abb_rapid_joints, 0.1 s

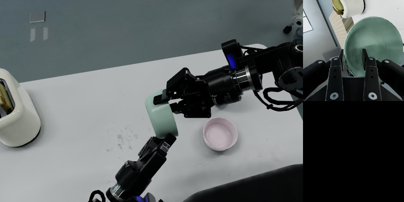R joints 98 -51 -3 97 28 28 -29, 357 -24 375, 14 86 -49, -36 -42 -83, 34. L joints -18 20 -24 -100 -102 -24 30, 315 -34 312, 54 -75 40, 56 -3 -82, 83. Camera 87 60 914, 46 -10 -88, -21 -98 0
T_ROB_R: MoveAbsJ [98.0,-50.6,-2.6,97.1,27.7,27.9,-29.1], vmax, fine, tool0;
T_ROB_R: g_MoveTo 33.9;
T_ROB_L: MoveAbsJ [-18.3,19.9,-24.4,-100.5,-102.4,-24.2,30.4], vmax, fine, tool0;
T_ROB_L: g_MoveTo 82.9;

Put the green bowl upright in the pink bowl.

T_ROB_R: MoveAbsJ [99.4,-51.3,-4.2,97.9,28.1,27.7,-28.8], vmax, fine, tool0;
T_ROB_R: g_MoveTo 32.8;
T_ROB_L: MoveAbsJ [-18.1,19.2,-24.7,-101.0,-102.3,-25.0,30.5], vmax, fine, tool0;
T_ROB_L: g_MoveTo 80.7;
